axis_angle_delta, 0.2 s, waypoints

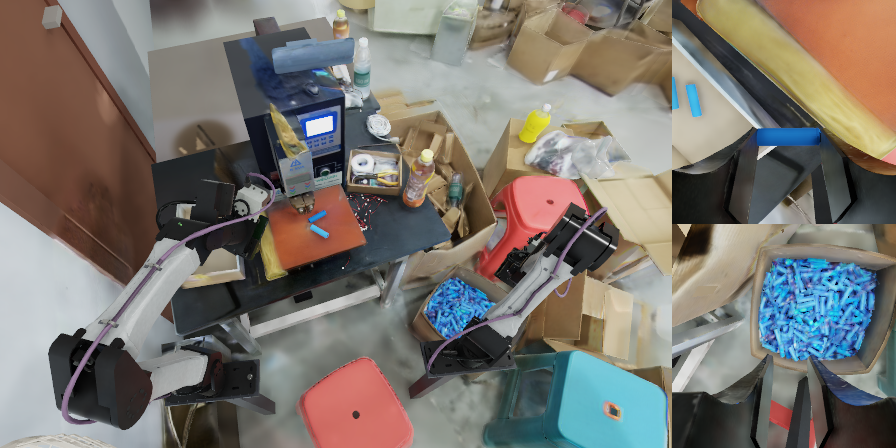R 241 -527 -121, 54 -29 -79, -64 -75 -16, 28. L 282 195 154, 52 -29 -80, -57 -82 -8, 49. Camera -150 12 887, 53 -4 -85, -10 -100 -2

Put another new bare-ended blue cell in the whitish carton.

right rotation: -0.33 -0.94 0.00 0.1; gripper: 2.8
left position: 0.7 1.7 0.3; rotation: 0.04 0.14 -0.99 18.6; gripper: 3.6
